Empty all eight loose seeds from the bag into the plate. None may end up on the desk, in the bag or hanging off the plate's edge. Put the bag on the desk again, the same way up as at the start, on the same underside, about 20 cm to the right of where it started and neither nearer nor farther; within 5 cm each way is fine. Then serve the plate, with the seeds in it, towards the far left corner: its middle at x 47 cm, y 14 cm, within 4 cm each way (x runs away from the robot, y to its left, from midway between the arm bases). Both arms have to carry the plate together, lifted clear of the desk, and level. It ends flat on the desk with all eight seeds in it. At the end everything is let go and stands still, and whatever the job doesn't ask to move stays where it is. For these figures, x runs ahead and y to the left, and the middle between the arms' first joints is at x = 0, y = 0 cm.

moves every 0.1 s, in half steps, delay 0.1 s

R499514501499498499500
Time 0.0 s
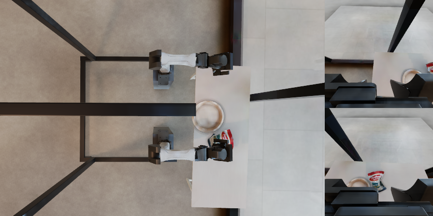C589 R598926190575566503503501400074 L598927312573568500501499400074

R496528501
R487560504496496496500
R473598506494494500500
R469608504493494507500
R469610507493494507500
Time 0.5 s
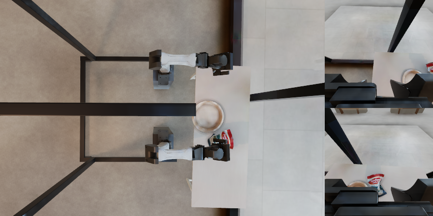C589 R599930190581559503503500400074 L598927312573568500501499400074

R473608509491492502500
R469608507491492502500
R466614507490492504500
R466614507490492504500
R466612507490492504500
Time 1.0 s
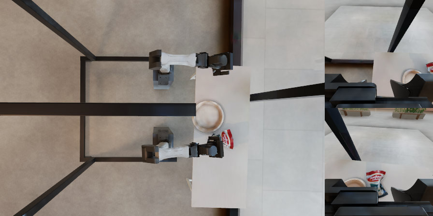C589 R596947192584554505508497400074 L598927312573568500501499400074

R464614506488494505500
R466616507487494504500
R464618506488494505500
R466620504488494511500
R467612503488496514500
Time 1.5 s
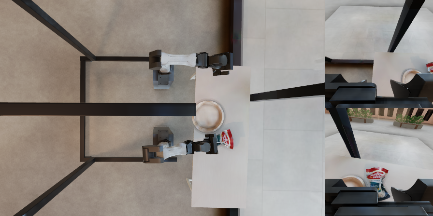C589 R595961194589546506511492401074 L598927312573568500501499400074

R470598503491496514500
R470586500492496512500
R470578500492498512500
R470570500492498512500
R470564500494498514500
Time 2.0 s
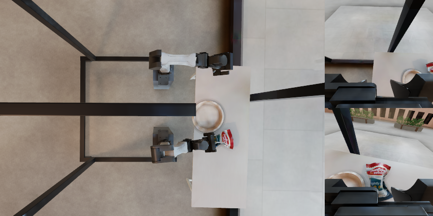C589 R596972195589544507513489402074 L598927312573568500501499400074

R469560499494498514500
R470558500492498512500
R470558500492498512500
R470558500494498514500
R468552497494498514500
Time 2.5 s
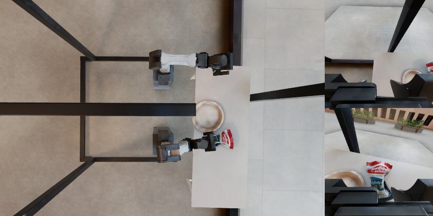C589 R596976196590544507514487402074 L598927312573568500501499400074

R468544497495498513500
R469538499495498513500
R469538499495498513500
R470538497495498513500
R469538499495498513500
